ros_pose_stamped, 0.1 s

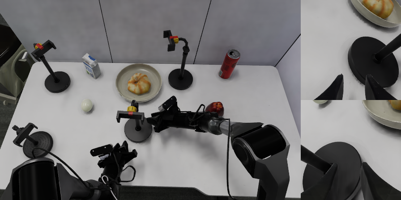R 369 9 61, 29 79 -54, 76 -53 -36, 22. L 253 117 60, 84 -7 -54, 19 -89 41, 23. Camera -9 -4 846, 51 2 -86, 4 -100 -1
right_pose: {position: {x: 0.3692, y: 0.0089, z: 0.0610}, orientation: {x: -0.813, y: -0.329, z: -0.324, w: 0.353}}
right_gripper: {position: 0.0225}
left_pose: {position: {x: 0.2531, y: 0.1169, z: 0.0605}, orientation: {x: 0.858, y: 0.185, z: 0.458, w: 0.140}}
left_gripper: {position: 0.0232}

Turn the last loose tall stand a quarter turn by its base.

right_pose: {position: {x: 0.3787, y: 0.0077, z: 0.0572}, orientation: {x: -0.820, y: -0.322, z: -0.308, w: 0.361}}
right_gripper: {position: 0.0224}
left_pose: {position: {x: 0.2571, y: 0.1097, z: 0.0565}, orientation: {x: 0.859, y: 0.187, z: 0.452, w: 0.148}}
left_gripper: {position: 0.0217}
